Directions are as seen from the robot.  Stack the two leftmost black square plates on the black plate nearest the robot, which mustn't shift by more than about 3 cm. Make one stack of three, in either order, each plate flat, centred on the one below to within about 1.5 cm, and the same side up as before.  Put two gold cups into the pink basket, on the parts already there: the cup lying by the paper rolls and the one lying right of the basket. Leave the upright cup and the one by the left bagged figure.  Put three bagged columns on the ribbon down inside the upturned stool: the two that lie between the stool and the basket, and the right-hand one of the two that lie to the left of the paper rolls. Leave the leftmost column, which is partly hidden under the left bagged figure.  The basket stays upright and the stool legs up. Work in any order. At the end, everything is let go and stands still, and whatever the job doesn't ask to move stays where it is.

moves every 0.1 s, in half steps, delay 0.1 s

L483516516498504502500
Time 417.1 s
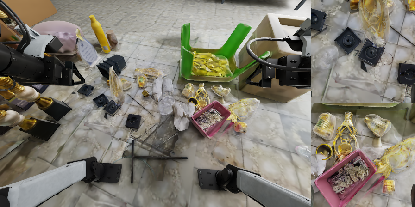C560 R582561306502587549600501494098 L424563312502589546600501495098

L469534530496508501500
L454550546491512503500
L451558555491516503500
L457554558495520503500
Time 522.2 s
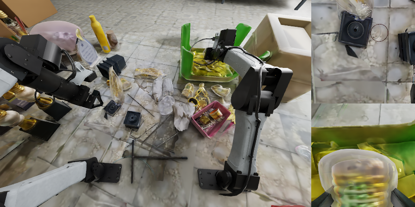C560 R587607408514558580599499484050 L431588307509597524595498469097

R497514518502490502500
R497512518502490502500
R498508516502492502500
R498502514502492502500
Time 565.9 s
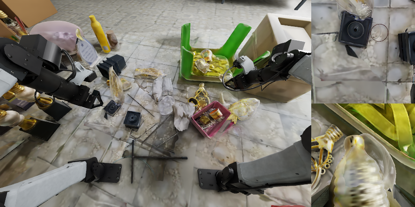C560 R594602344480582553587490548061 L430588307509597524595499469097

R496446538490568502500
R501468549491570503500
R507492560491570505500
R516516567489572504500
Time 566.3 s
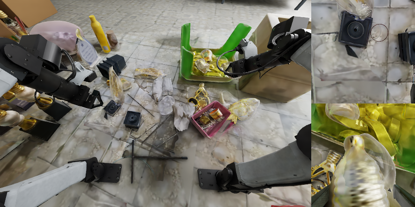C560 R590590351492582556597494524061 L430588307509597524595499469097

R523530570489572504500
R527530571495572503500
R531524572500570502500
R533524572504570501500
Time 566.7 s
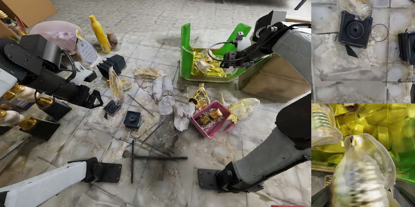C560 R591593363503584554600499495061 L430588307509597524595499469097

R535526574504570499500
R534540566504564499500
R533550560503556496500
R529544535501540496500
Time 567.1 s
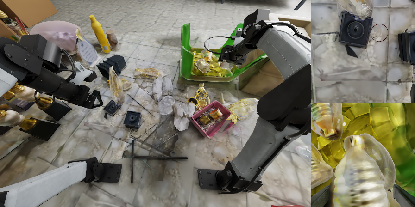C560 R593596374515583554595504468061 L430588307509597524595499469097

R526544528499528494500
R523540524499520492500
R522538530502514490500
R520534525502512490500
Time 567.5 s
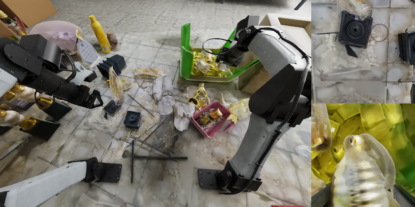C560 R595602378518584551591505459061 L430588307509597524595499469097

R519532523504510488500
R518524525506510489500
R518524527506510489500
R519532523504508488500
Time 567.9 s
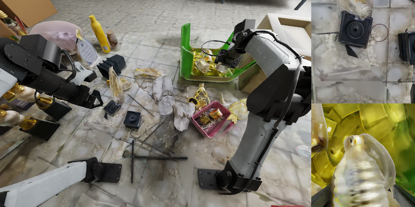C560 R596604379519584550591505458061 L430588307509597524595499469097

R519538523502508488500
R519538523502508488500
R517538521502508488500
R517534519502508488500
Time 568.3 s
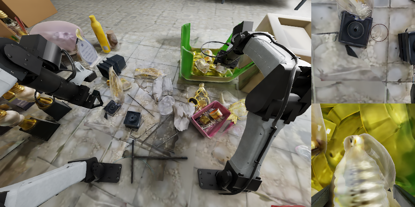C560 R596607380519584550591505458061 L430588307509597524595499469097

R516526517502508488500
R516524515502508488500
R516526513502508488500
R516526513502508490500
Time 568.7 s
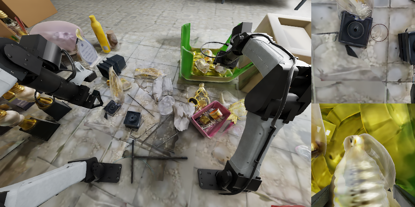C560 R596607381519584551591505458061 L430588307509597524595499469097

R515526510500508490500
R513526506497508491500
R510520502497506493500
R506508501501504496500
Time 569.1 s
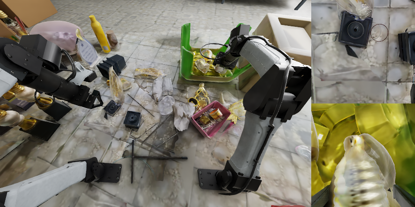C560 R598610382523583550590502456061 L430588307509597524595499469097

hold
R500494502
R498488502
R496490499
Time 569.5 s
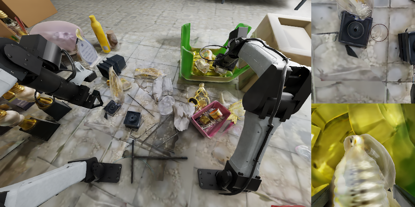C560 R599612382525583550589501454061 L430588307509597524595499469097

R496490499
R496490499
R496490499
R498490500
R498490500
R498490500
R498490500500500500526
R498492500500500500526
R498492500500500500516
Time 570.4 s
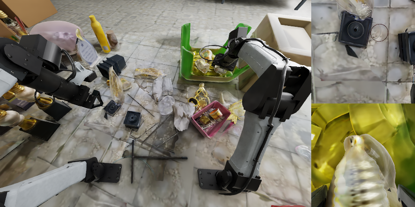C560 R599612383525583550589501454077 L430588307509597524595499469097

R500492500
R500492498
R500492498
R497470491
R495448483
R490426476
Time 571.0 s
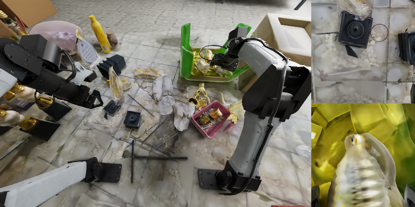C560 R598612382525583549589501454085 L430588307509597524595499469097

R488410472
R487402470
R485406465
R478420444498488500512
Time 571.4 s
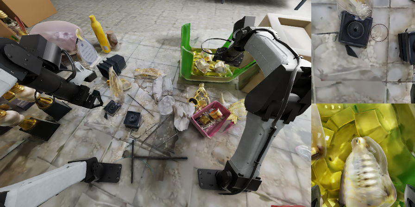C560 R597600380524583551589502455085 L430588307509597524595499469097

R473430425496476499512
R462434403494460499507
R454438394496450501500
R450448403498446502500
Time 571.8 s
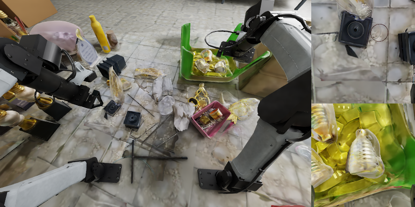C560 R592586369520582554593501463097 L430588307509597524595499469097

R457460414498448502500
R474486447496462501500
R486510472494476501500
R492528489491484503500
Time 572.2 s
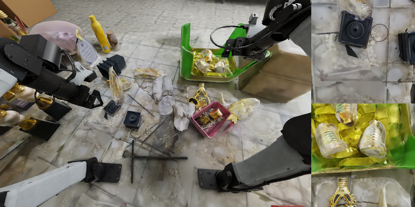C560 R587575357511580559598500482097 L430588307509597524595499469097

R495534491491490503500
R497528491491492503500
R499526494493494503500
R499518496495494503500
